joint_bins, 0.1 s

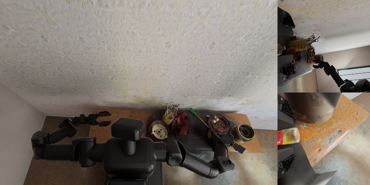R joints 36 -58 -21 -69 -158 -21 -34, 168 -844 45, 14 -54 -83, -67 57 -48, 51. L joints -27 85 -73 -105 54 -52 -47, 289 177 295, 11 -99 -5, -98 -10 -17, 42. Camera -125 -49 1398, 51 0 -86, 0 -100 0

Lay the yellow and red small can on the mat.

115 121 142 135 128 129 118 160 128 128 128 128 128 128 128 131
